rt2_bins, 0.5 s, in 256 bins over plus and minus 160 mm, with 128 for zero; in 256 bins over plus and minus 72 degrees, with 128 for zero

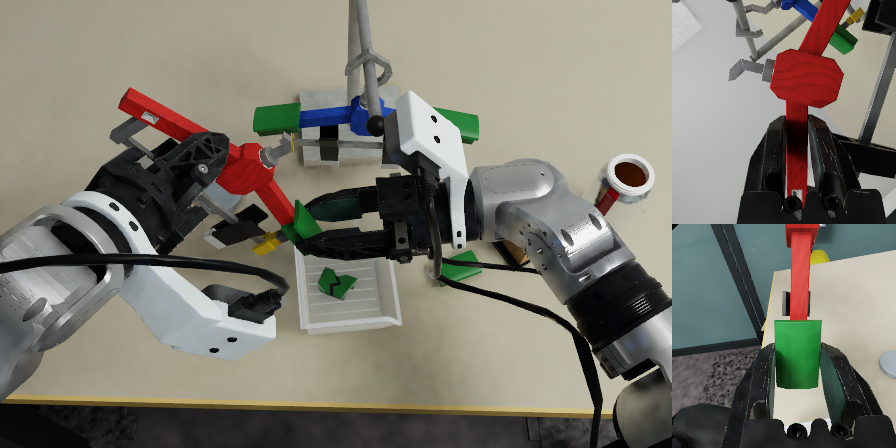R 318 19 185, -5 99 -15, 98 2 -19, 27. L 331 86 275, 81 -39 -44, -14 60 -79, 14. Camera 68 -2 670, 46 0 -89, 0 -100 0

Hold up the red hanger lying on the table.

0 126 126 118 126 132 126 255 128 128 129 128 128 128 255
